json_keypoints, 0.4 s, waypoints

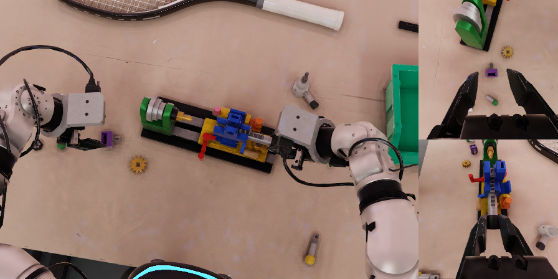R 343 -77 75, 5 71 -70, 100 -7 0, 20. L 299 220 79, 15 -54 -83, -97 -23 -3, 49. Camera 81 -19 936, 27 6 -96, 22 -98 0
{"right": {"points": [337.0, -162.1, 159.4, 323.2, -75.2, 75.4, 363.0, -78.2, 75.3]}, "left": {"points": [280.7, 284.9, 178.4, 265.4, 211.9, 78.3, 332.5, 228.0, 80.1]}}

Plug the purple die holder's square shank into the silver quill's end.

{"right": {"points": [336.9, -162.1, 159.4, 333.1, -76.1, 75.2, 353.0, -77.6, 75.2]}, "left": {"points": [279.0, 299.7, 166.8, 260.7, 230.3, 64.5, 328.4, 246.3, 65.2]}}
